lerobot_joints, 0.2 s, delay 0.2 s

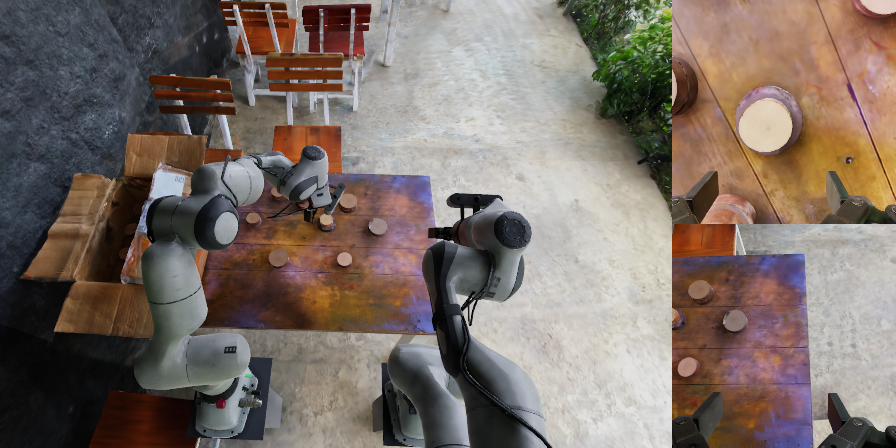R joints -6 -63 -6 -163 -1 126 -9, 350 -345 385, 46 -1 -89, 0 -100 1, 88. L joints 10 38 -35 -106 31 134 71, 597 51 71, 0 1 -100, -92 39 0, 88. Camera -149 -35 1277, 50 1 -86, 4 -100 1
{"right_j1.pos": -5.8, "right_j2.pos": -62.9, "right_j3.pos": -5.9, "right_j4.pos": -162.6, "right_j5.pos": -1.4, "right_j6.pos": 126.1, "right_j7.pos": -9.2, "right_grip.pos": 100, "left_j1.pos": 9.9, "left_j2.pos": 38.0, "left_j3.pos": -34.7, "left_j4.pos": -105.6, "left_j5.pos": 31.5, "left_j6.pos": 134.1, "left_j7.pos": 71.5, "left_grip.pos": 100}

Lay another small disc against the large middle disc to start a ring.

{"right_j1.pos": -5.8, "right_j2.pos": -62.9, "right_j3.pos": -5.9, "right_j4.pos": -162.6, "right_j5.pos": -1.4, "right_j6.pos": 126.1, "right_j7.pos": -9.2, "right_grip.pos": 100, "left_j1.pos": 9.3, "left_j2.pos": 40.6, "left_j3.pos": -34.2, "left_j4.pos": -103.6, "left_j5.pos": 31.8, "left_j6.pos": 134.7, "left_j7.pos": 72.7, "left_grip.pos": 99}
